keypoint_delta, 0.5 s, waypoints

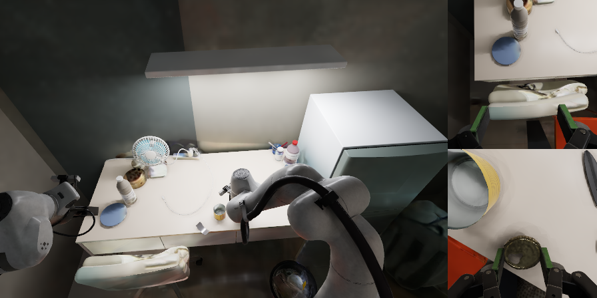R 63 1088 598, 1 100 -1, 72 0 69, 52. L -510 742 427, -3 88 47, 100 1 5, 91. Camera 1866, -1 71 71, 100 2 0

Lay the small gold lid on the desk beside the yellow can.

R494520503509500514485500490
